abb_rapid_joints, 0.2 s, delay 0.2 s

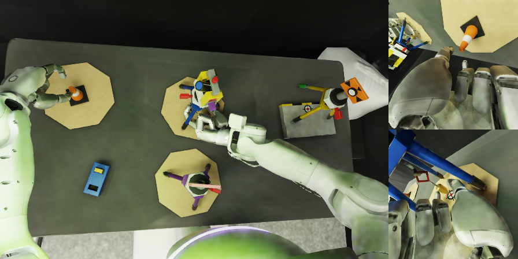R joints 58 -31 -2 71 117 -10 -16, 524 -22 42, 94 35 -5, 35 -93 13, 34, tips -52 -69 200, -49 -111 199, -29 -73 101, -9 -77 96, 11 -85 87. L joints 48 -46 57 55 -113 25 15, 585 358 106, 14 -46 -88, 96 28 0, 42, tips -48 71 197, -47 121 197, -23 80 98, -2 81 92, 15 86 84. Camera 324 163 857, 14 -20 -97, -11 -98 19
T_ROB_R: MoveAbsJ [58.3,-30.7,-2.2,71.3,117.4,-10.2,-15.6], vmax, fine, tool0;
T_ROB_R: g_MoveTo 34.0;
T_ROB_R: Set_thumb [-52.0,-69.0,199.6];
T_ROB_R: Set_index [-49.4,-111.2,198.6];
T_ROB_R: Set_middle [-29.1,-73.5,100.8];
T_ROB_R: Set_ring [-9.0,-76.8,96.0];
T_ROB_R: Set_little [10.5,-84.5,87.1];
T_ROB_L: MoveAbsJ [48.4,-46.1,57.3,55.0,-113.5,24.6,15.0], vmax, fine, tool0;
T_ROB_L: g_MoveTo 41.6;
T_ROB_L: Set_thumb [-48.4,71.0,197.3];
T_ROB_L: Set_index [-47.2,121.3,196.5];
T_ROB_L: Set_middle [-23.2,80.1,98.2];
T_ROB_L: Set_ring [-2.3,81.1,92.4];
T_ROB_L: Set_little [15.0,85.7,84.0];

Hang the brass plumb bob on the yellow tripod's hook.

T_ROB_R: MoveAbsJ [58.4,-30.0,-2.4,70.0,117.3,-10.6,-16.3], vmax, fine, tool0;
T_ROB_R: g_MoveTo 6.3;
T_ROB_R: Set_thumb [-47.3,-79.4,195.5];
T_ROB_R: Set_index [-45.2,-100.5,194.6];
T_ROB_L: g_MoveTo 44.3;
T_ROB_L: Set_thumb [-48.3,71.2,197.2];
T_ROB_L: Set_index [-47.1,121.0,196.5];
T_ROB_L: Set_ring [-2.3,81.2,92.4];
